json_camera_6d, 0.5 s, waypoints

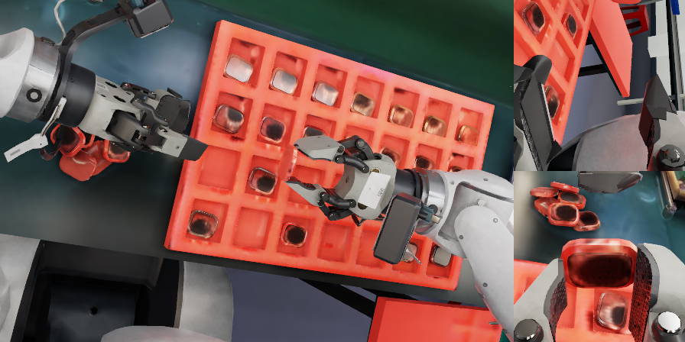R 44 -7 646, -93 -25 -27, 31 -92 -23, 35. L -74 -35 599, 78 28 56, 41 45 -80, 45. Camera 709, 40 8 -91
{"right": {"position": [0.044, -0.007, 0.646], "rotation": [0.192, 0.296, -0.936, 0.313, -0.922, -0.227], "gripper": 0.035}, "left": {"position": [-0.074, -0.035, 0.599], "rotation": [0.469, -0.851, -0.236, 0.409, 0.447, -0.796], "gripper": 0.045}}

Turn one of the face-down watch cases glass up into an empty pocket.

{"right": {"position": [0.093, 0.038, 0.699], "rotation": [-0.228, 0.119, -0.966, 0.245, -0.954, -0.175], "gripper": 0.022}, "left": {"position": [-0.097, -0.032, 0.613], "rotation": [0.835, -0.538, -0.117, 0.431, 0.771, -0.468], "gripper": 0.046}}
